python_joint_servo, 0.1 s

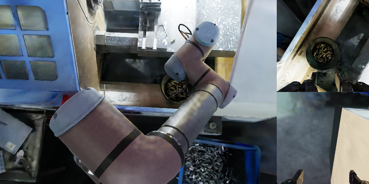R joints 46 -126 110 -95 -70 -41, 376 -438 735, 48 0 -88, -2 100 -1, 87. L joints 51 -75 113 -128 -90 21, 486 160 383, 0 0 -100, 86 51 0, 40. Camera 146 307 1351, 22 6 -97, 7 -100 -5
right.servo_j([0.800, -2.205, 1.928, -1.655, -1.230, -0.716])
right.gripper.move(0.087)
left.servo_j([0.884, -1.304, 1.973, -2.233, -1.563, 0.360])
left.gripper.move(0.040)

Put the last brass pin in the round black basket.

left.servo_j([1.053, -1.130, 1.734, -2.167, -1.563, 0.349])
